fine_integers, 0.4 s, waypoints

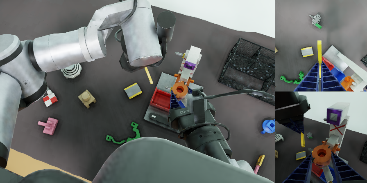R 392 -1 165, 75 55 -37, 59 -81 -2, 44. L 438 124 152, 24 4 -97, 66 -74 13, 7. Camera 114 21 892, 30 12 -95, 36 -93 0
39234,-118,16531,-22217,-7132,-15068,4419,43790,12375,15213,28601,11195,3675,676

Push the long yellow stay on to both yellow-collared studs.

39232,-123,16527,-22192,-7132,-15064,3366,43917,8813,17403,30667,3826,4533,0
